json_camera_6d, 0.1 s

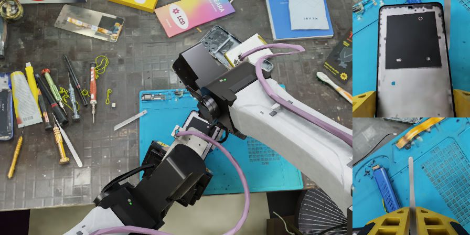R 111 -9 668, 24 3 97, 86 47 -23, 6. L 14 86 660, 31 -26 92, 86 48 -15, 73. Camera 699, 0 -33 -94
{"right": {"position": [0.111, -0.009, 0.668], "rotation": [0.459, -0.884, -0.087, 0.855, 0.466, -0.227], "gripper": 0.006}, "left": {"position": [0.014, 0.086, 0.660], "rotation": [0.401, -0.838, -0.370, 0.863, 0.481, -0.153], "gripper": 0.073}}

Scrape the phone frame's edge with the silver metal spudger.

{"right": {"position": [0.104, 0.003, 0.660], "rotation": [0.475, -0.877, -0.077, 0.855, 0.480, -0.194], "gripper": 0.000}, "left": {"position": [0.016, 0.085, 0.657], "rotation": [0.407, -0.830, -0.382, 0.852, 0.496, -0.168], "gripper": 0.032}}
